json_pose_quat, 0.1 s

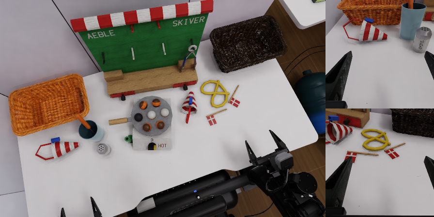R 133 -327 125, 100 5 -7, 6 -99 12, 90. L 128 336 111, 100 3 -3, 2 -100 -4, 92. Camera 158 28 845, 26 -9 -96, -33 -95 0
{"right": {"position": [0.133, -0.327, 0.125], "rotation": [0.022, 0.730, 0.064, 0.680], "gripper": 0.090}, "left": {"position": [0.128, 0.336, 0.111], "rotation": [0.021, -0.718, 0.004, -0.695], "gripper": 0.092}}

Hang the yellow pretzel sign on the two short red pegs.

{"right": {"position": [0.159, -0.315, 0.120], "rotation": [0.049, 0.791, 0.169, 0.586], "gripper": 0.079}}
